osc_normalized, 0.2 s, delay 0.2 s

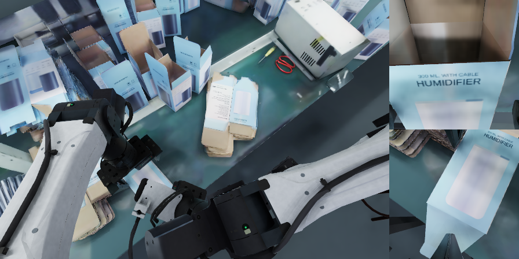R 136 50 135, 46 34 -82, 59 -81 0, 0. L 250 68 93, -20 -3 -98, 13 -99 0, 98. Camera 94 5 596, 31 -22 -93, -58 -81 0

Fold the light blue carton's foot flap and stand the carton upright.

[0.001, 0.003, -0.007, -0.004, 0.000, 0.006, 1.00, -0.009, 0.001, -0.027, 0.000, 0.000, 0.000, -1.00]
